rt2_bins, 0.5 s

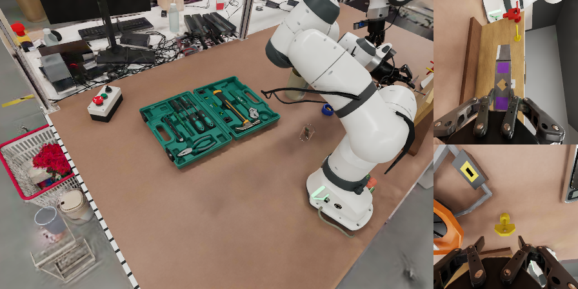R 326 -320 124, -43 3 -90, -10 -100 1, 83. L 60 -29 184, -85 -42 -33, -33 -8 94, 44. Camera -51 1145 757, 46 -46 -76, -63 -77 8

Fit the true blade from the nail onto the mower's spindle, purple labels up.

0 128 123 124 128 133 130 14 128 128 128 128 128 128 245
